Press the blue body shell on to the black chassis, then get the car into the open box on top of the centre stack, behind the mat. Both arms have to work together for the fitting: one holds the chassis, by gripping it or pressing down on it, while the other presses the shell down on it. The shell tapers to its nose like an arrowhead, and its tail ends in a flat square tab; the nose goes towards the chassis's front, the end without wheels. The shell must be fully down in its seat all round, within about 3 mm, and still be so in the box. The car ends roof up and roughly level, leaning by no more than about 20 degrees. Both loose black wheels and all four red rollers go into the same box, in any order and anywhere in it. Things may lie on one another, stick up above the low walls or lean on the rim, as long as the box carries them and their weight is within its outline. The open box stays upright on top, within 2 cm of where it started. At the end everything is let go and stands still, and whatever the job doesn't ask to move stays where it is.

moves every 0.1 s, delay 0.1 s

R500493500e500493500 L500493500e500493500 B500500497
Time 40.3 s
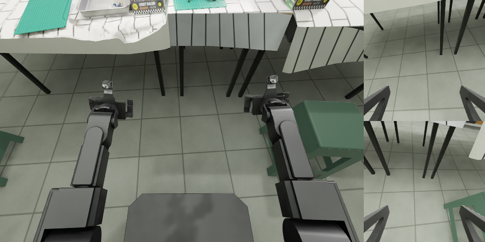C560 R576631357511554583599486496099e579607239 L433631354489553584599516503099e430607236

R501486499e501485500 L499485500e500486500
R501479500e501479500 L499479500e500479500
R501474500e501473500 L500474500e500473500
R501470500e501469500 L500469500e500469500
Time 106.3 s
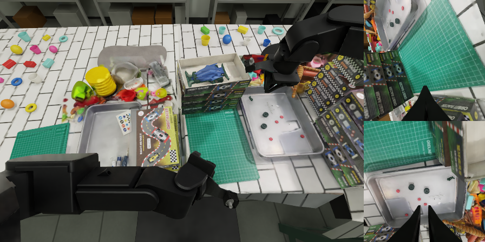C561 R570599338499600500508500600010e620520290 L520615285548569554468571437000e420583276

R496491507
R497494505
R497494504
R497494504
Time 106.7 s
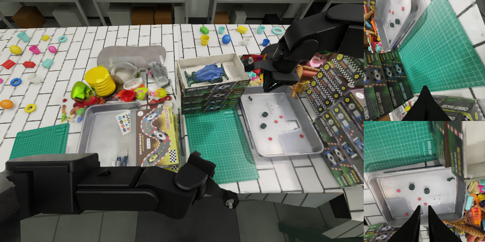C561 R569598339499600501507499600010e620519291 L520615285548569555468571437000e420583276

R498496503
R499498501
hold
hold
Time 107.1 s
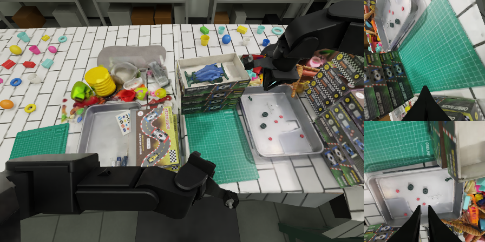C561 R568597339499600502507498600010e620519291 L520615285548569555468571437000e420583276

hold
R505512495500500500525
R510525490499501500525
R514534483498501500513
R519540479497501499500
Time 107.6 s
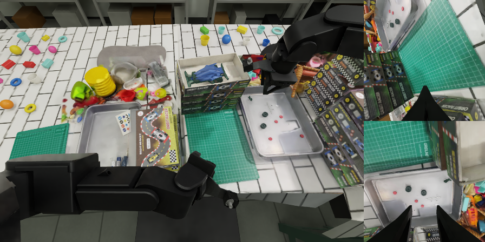C561 R569601339498600504506496600034e620521291 L520615285548569555468571437000e420583276

R520537480497502499500
R519536482498502499500
R520536481498502499500
R521534481497502498500
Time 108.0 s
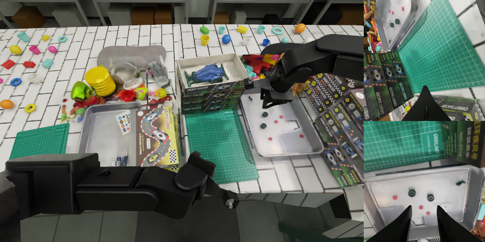C561 R572614334497600504506496600035e622527288 L520615285548569555468571437000e420583276

R519526485497502498500
R516523490498503498500
R516522492498503498500
R515523491497502498500
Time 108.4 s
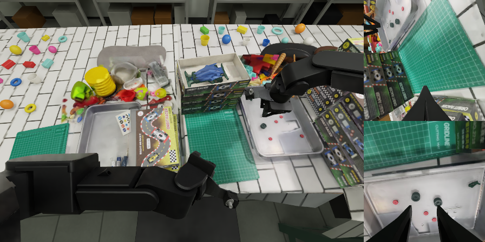C561 R575622331496600503508497600035e622531286 L520615285548569555468571437000e420583276

R513520492498501497500
R512517493498501497500
R508516492498501498500
R508516493
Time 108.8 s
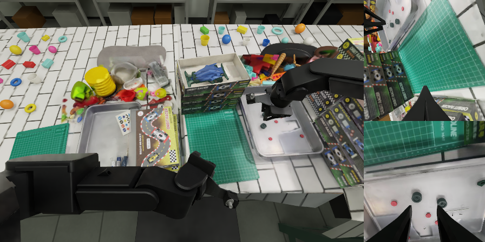C561 R578626330498600503508497600035e622532286 L520615285548569555468571437000e420583276

R507516492
R507516492
R507514493
R507511493
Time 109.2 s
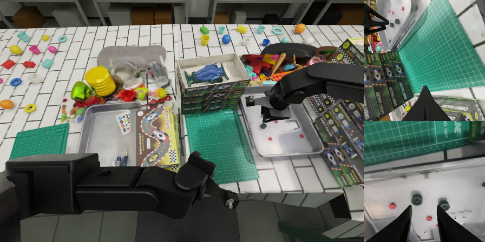C561 R578629330498600503509497600035e622534286 L520615285548569555468571437000e420583276

R507508494
R506508494
R506508494
R506508494
R505506496
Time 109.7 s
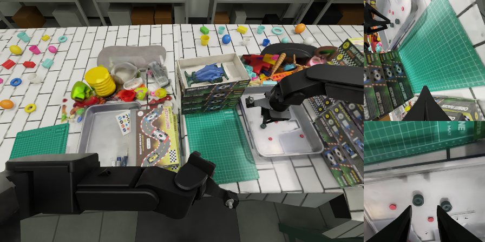C561 R579630329498600502509498600035e622534286 L520615285548569555468571437000e420583276

R503503498
hold
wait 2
R501507497
R502511496
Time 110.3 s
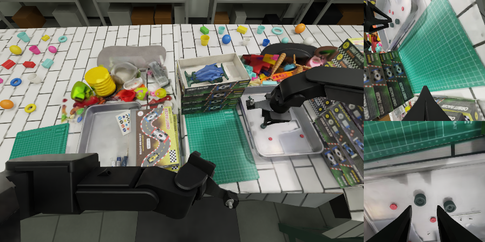C561 R580632328499600502509498600035e622535286 L520615285548569555468571437000e420583276

R502513494
R502510496
R501507499
R500506500
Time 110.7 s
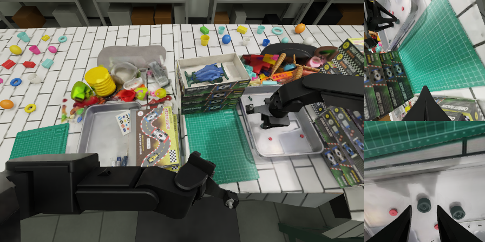C561 R580636326499600501509499600035e621537286 L520615285548569555468571437000e420583276

R500507500
R500508500
R501507500
R500504500
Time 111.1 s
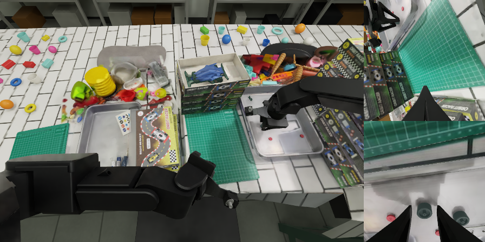C561 R580639326499600501509499600035e620538286 L520615285548569555468571437000e420583276

hold
hold
hold
R500500500500500500479
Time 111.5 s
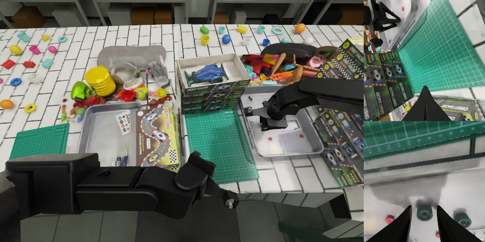C561 R580639326499600501509499600035e620539286 L520615285548569555468571437000e420583276

R500500500500500500479
R500500500500500500490
R500500500500500500494
R500500500500500500494
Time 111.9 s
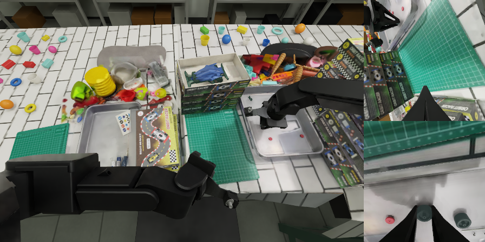C561 R580640326499600501509499600019e620538286 L520615285548569555468571437000e420583276

R500499500500500500494
R500500500500500500504
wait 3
R500484500
R500469500
R494456504
R494450511502500502500
R486447518503499503500
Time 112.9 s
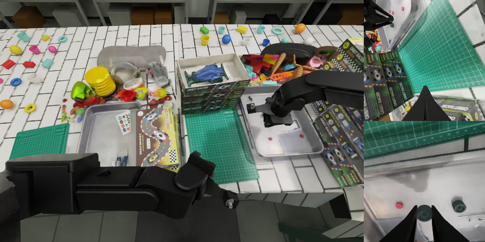C561 R581631326501600499510501600019e622534286 L520615285548569555468571437000e420583276

R480444522504497503500
R477441527504497503500
R474440529504497503500
R471443531505496502500
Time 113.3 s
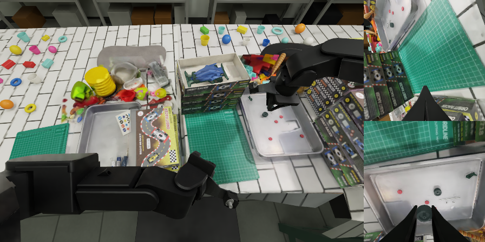C561 R576611333500600500508500600019e622525288 L520615285548569555468571437000e420583276

R468445532505496502500
R471458531504497502500
R476470532503498502500
R478478530
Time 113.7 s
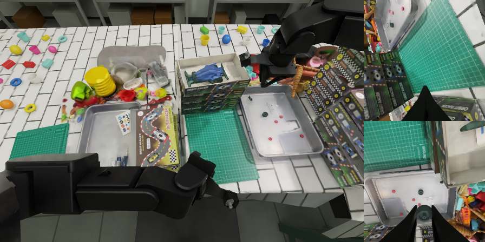C561 R565595343499600503503497600020e617517294 L520615285548569555468571437000e420583276

R486483523503501501500
R485487525503500501500
R481490527
R474490535503500501500
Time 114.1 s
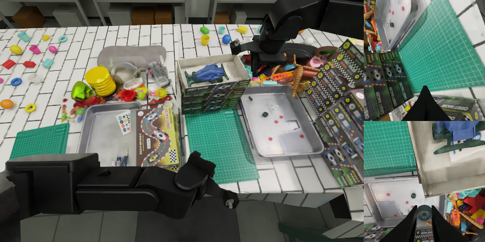C561 R559592351499600504502496600020e609516300 L520615285548569555468571437000e420583276

R481489526503500501500
R487499524
R487508525502500501500
R483512525
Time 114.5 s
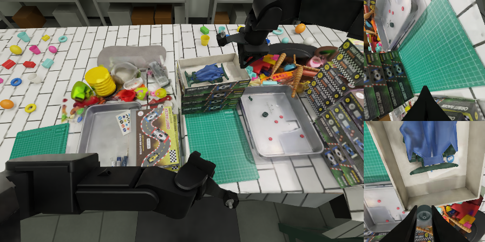C561 R551592361499600506500494600020e599516307 L520615285548569555468571437000e420583276

R486508515
R496511508
R502512505
R502514501
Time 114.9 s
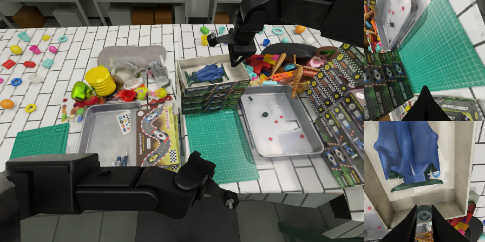C561 R547597367499600507500493600020e591519310 L520614285548569555468571437000e420583276

R498511500
R496507501
R498505502
R499505502
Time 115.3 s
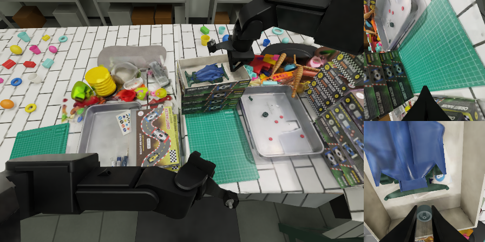C561 R547602366499600507500493600020e589522311 L520614285548569555468571437000e420583276

R499506501
R498506501
R498505501
R499502501
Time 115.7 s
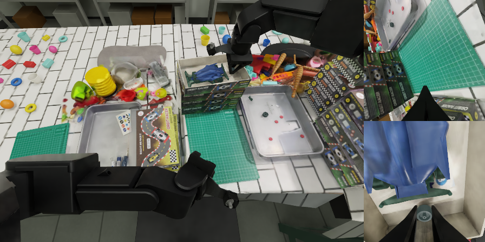C561 R547605367499600507500493600020e589523311 L520614285548569555468571437000e420583276

hold
R500498501
R500498501
R500498501
R500498501
hold
hold
R500498501
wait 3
R500498500501500500517
R500497500501500500517
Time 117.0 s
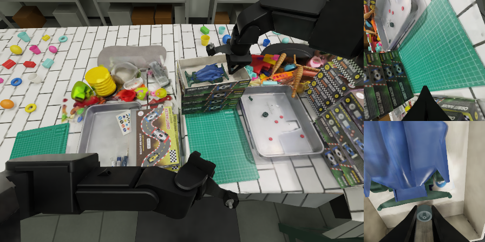C561 R546605367498600507500493600022e588524311 L520614285548569555468571437000e420583276

R499489499500499500511
R499482498
R502464497
R506447496
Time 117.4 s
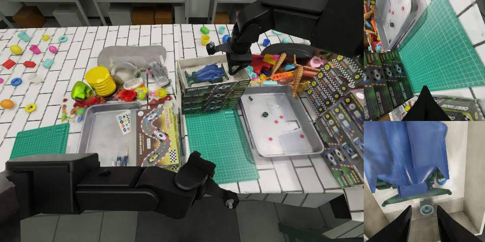C561 R547602366499600506501494600035e590522310 L520614285548569555468571437000e420583276

R518459491502497501500
R525480483501496501500
R530497474498496500500
R519501479498496500500
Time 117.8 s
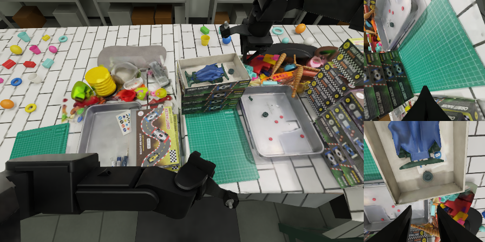C561 R557588362498600507499493600035e601514305 L520614285548569555468571437000e420583276

R518502480499496499500
R522503477499496499500
R530503473498496500500
R524504480
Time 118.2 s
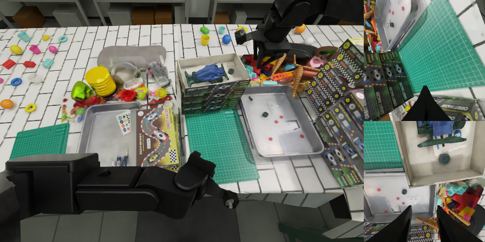C561 R566588355498600506495494600035e610514300 L520614285548569555468571437000e420583276

R519511481498497499500
R519516479498495499500
R524519475498496500500
R519513482
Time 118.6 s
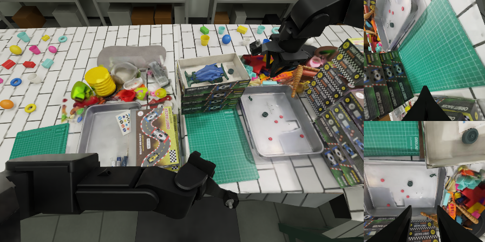C561 R574592349499600505491495599035e616515295 L520614285548569555468571437000e420583276

R511518486499498501500
R508526489499496500500
R509535484497496500500
R509525488
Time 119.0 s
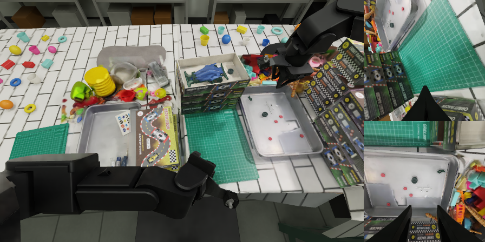C561 R580601345499600504487496599035e620520291 L520614285548569555468571437000e420583276

R509523492498500500500
R511529496499499500500
R511536493498499500500
R507529491
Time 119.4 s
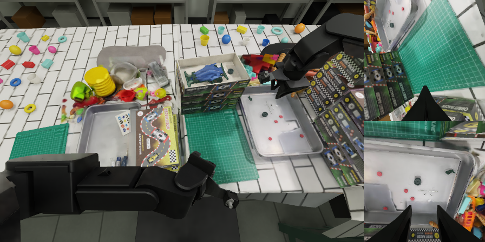C561 R584611342499600503484497599035e620525290 L520614285548569555468571437000e420583276

R500527496
R499531500
R499535496
R501531493498499499500
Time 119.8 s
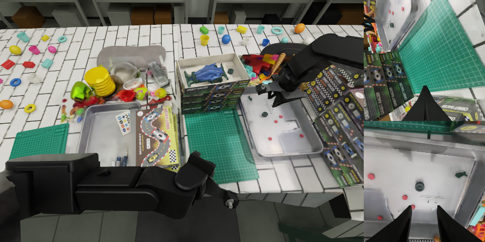C561 R585624341498600502484497599035e618531291 L520614285548569555468571437000e420583276

R501525496
R500521499
R500520496
R501518495
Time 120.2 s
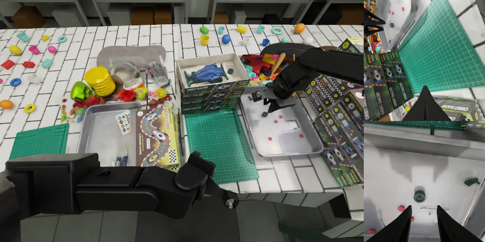C561 R585631341498600502483497599035e615535292 L520614285548569555468571437000e420583276

R501515496
R500513497
R500513496
R500513496
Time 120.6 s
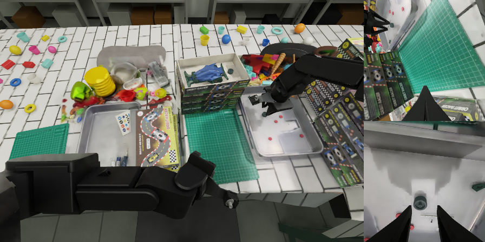C561 R586635341498600502483498599035e614537293 L520614285548569555468571437000e420583276

R500512496
R499511496
R499508497
R500506496
